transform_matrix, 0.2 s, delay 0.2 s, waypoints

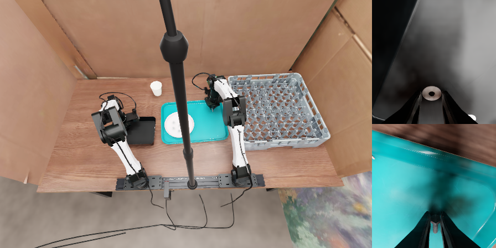R 471 -159 19, -2 1 -100, 31 -95 -2, 10. L 339 389 18, -1 -1 -100, -87 -49 1, 21. Camera -187 10 989, 49 0 -87, -2 -100 -2
right matrix: 0.950 0.312 -0.017 0.471 0.313 -0.950 0.013 -0.159 -0.012 -0.018 -1.000 0.019; gripper: 0.010
left matrix: 0.492 -0.871 -0.006 0.339 -0.871 -0.492 -0.006 0.389 0.002 0.008 -1.000 0.018; gripper: 0.021

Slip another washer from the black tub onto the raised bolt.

right matrix: 0.949 0.313 -0.021 0.473 0.313 -0.950 -0.001 -0.164 -0.020 -0.005 -1.000 0.027; gripper: 0.000
left matrix: 0.492 -0.871 -0.006 0.341 -0.871 -0.492 -0.002 0.390 -0.001 0.006 -1.000 0.026; gripper: 0.011
